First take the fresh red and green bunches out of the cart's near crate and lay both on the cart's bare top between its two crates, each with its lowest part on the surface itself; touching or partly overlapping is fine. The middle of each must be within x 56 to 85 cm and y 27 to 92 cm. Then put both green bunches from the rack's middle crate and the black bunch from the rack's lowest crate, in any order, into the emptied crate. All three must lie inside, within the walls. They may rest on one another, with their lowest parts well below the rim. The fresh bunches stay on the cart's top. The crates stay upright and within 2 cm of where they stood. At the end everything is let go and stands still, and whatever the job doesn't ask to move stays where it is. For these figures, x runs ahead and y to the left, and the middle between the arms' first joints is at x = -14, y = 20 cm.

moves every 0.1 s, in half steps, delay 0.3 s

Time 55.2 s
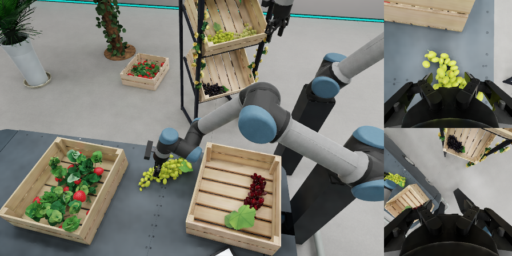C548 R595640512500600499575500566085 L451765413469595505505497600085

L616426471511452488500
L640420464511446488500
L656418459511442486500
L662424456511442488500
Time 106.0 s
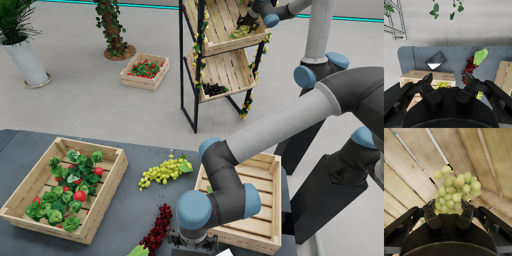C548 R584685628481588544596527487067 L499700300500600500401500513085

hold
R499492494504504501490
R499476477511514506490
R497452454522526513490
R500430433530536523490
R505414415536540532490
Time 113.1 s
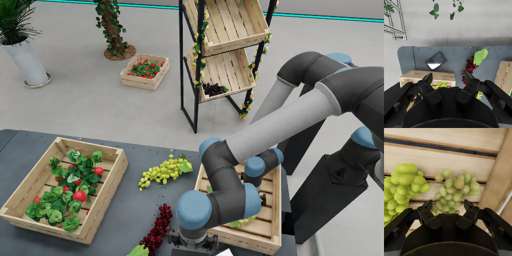C548 R565774362506598480598491484084 L499700300500600500401500513085

R494464507
R494464507
R497474505
R497484504
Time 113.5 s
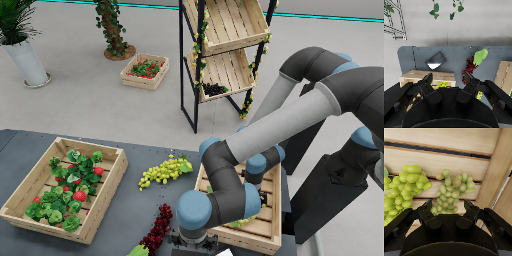C548 R565768363505598480598491484085 L499700300500600500401500513085

R497494504
R497496504
R497496504
R498496502
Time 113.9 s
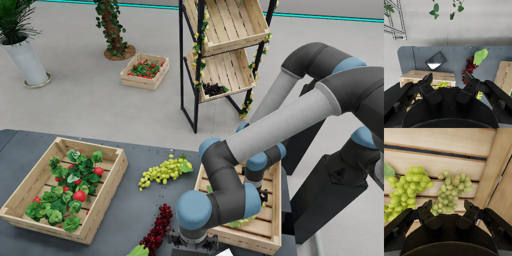C548 R565765363505598480598491484085 L499700300500600500401500513085

hold
hold
hold
hold
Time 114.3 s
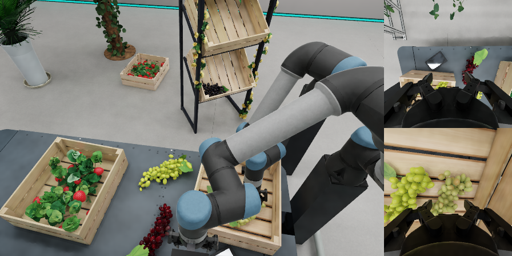C548 R564764364505598480598491484085 L499700300500600500401500513085

R494496511
R479486541505498503500
R461470590515496507500
R444452642524492511500
R438434691530490512500
R439420735536486512500
R456406773543484509500
R481396800551480502500
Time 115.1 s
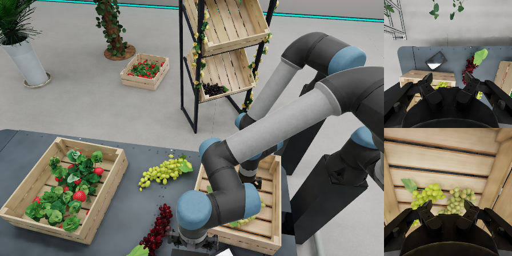C548 R557758381501600490599497487085 L499700300500600500401500513085

R495428701533488499500
R518424710536486493500
R545412738541484488500
R544422711537486489500
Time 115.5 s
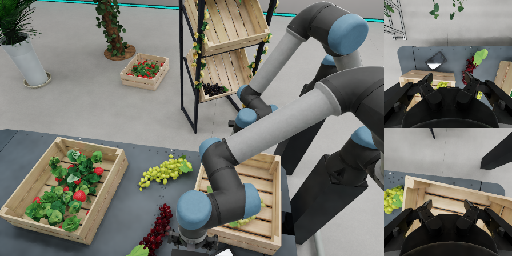C548 R550742429497599516600504497085 L499700300500600500401500513085

R566418706536486483500
R598410718540484476500
R589418694535486477500
R605420675534486472500
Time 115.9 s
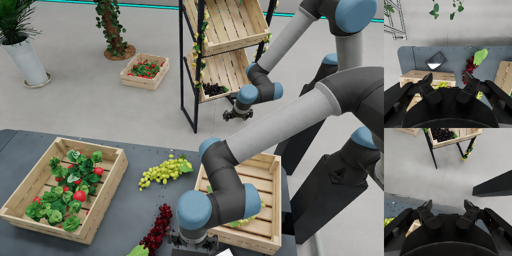C548 R557728466501593538600497506085 L499700300500600500401500513085

R632418672534488464500
R620426651529488467500
R623432627525490466500
R637432616525490460500
